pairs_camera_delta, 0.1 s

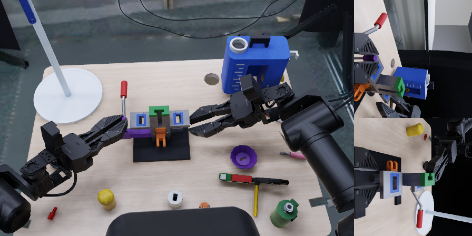R 45 21 975, -88 29 38, -5 -84 54, 26. L -147 11 938, 68 -51 53, 73 53 -43, 12. Camera 906, 0 -54 -84

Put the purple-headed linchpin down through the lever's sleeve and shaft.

R: position x=+0 y=+0 z=+0 rotation rx=+0.0 ry=+0.1 rz=+0.1 grip=+2 | L: position x=-1 y=+2 z=+5 rotation rx=-0.3 ry=-0.4 rz=-0.4 grip=-12
